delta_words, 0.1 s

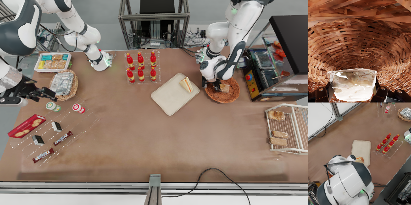R 538 1023 543, 63 77 -10, 17 -2 98, 66. Camera 1067, -3 93 37, 100 3 0

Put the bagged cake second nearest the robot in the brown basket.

R right 1 down 8 tipnear 1 cw 1 close 1
